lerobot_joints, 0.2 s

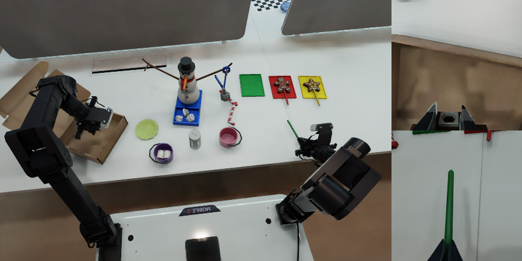R joints -56 74 25 -13 -55 -42, 244 -415 56, 81 24 -54, 13 -96 -24, 6. L joints 11 112 97 -74 12 119, 378 343 89, 1 -21 -98, -96 29 -7, 22. Camera -101 5 824, 49 -3 -87, -11 -99 -2
{"right_j1.pos": -55.7, "right_j2.pos": 73.9, "right_j3.pos": 24.8, "right_j4.pos": -13.5, "right_j5.pos": -55.3, "right_j6.pos": -42.3, "right_grip.pos": 7, "left_j1.pos": 11.5, "left_j2.pos": 112.2, "left_j3.pos": 96.8, "left_j4.pos": -73.5, "left_j5.pos": 12.2, "left_j6.pos": 118.9, "left_grip.pos": 25}

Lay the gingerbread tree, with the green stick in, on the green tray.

{"right_j1.pos": -50.7, "right_j2.pos": 69.1, "right_j3.pos": 25.3, "right_j4.pos": -21.1, "right_j5.pos": -56.6, "right_j6.pos": -35.1, "right_grip.pos": 0, "left_j1.pos": 9.3, "left_j2.pos": 105.2, "left_j3.pos": 88.9, "left_j4.pos": -66.2, "left_j5.pos": 19.3, "left_j6.pos": 119.9, "left_grip.pos": 0}
